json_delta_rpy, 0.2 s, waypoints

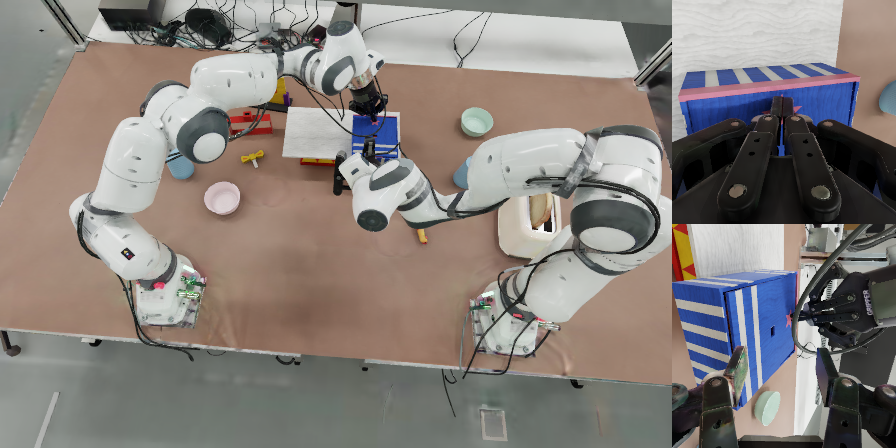R 362 -61 263, 88 3 -48, 48 2 88, 50. L 535 -81 198, 1 -34 -94, 4 -94 34, 0. Camera -292 -4 1190, 40 2 -92, 8 -100 2

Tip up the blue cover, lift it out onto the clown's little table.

{"right": {"rotation": {"roll": 0.1, "pitch": 0.0, "yaw": 0.0}, "grip": 0.58}, "left": {"position": {"x": -1.0, "y": 1.0, "z": -7.8}, "rotation": {"roll": 0.1, "pitch": 0.1, "yaw": -0.2}, "grip": 0.01}}
